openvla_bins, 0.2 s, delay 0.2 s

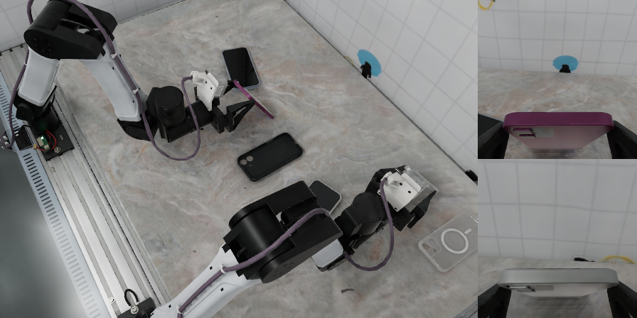R 358 47 844, 80 -51 32, 60 68 -43, 71. L 5 -147 943, 84 -45 31, 55 68 -49, 71. Camera 832, 0 -53 -85

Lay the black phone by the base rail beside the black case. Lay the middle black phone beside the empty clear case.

124 136 136 119 117 135 186 121 140 135 125 116 137 187
